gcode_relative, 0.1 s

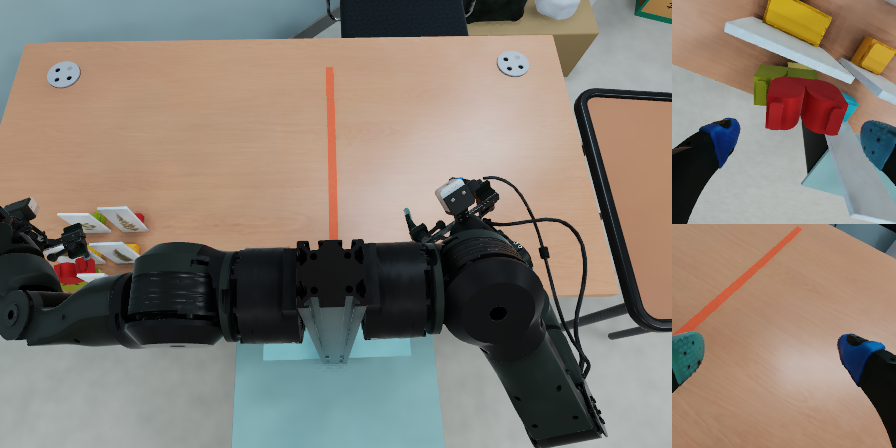R 228 -185 192, 80 39 -45, 50 -85 15, 92. L 148 508 123, 2 1 -100, 36 -93 -1, 87. Camera -99 -1 912, 37 -1 -93, -3 -100 0

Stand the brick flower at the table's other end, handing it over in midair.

T2 G91 G1 X-0.3 Y0.1 Z0.1 A0.0 B0.0 C0.0 S86.5
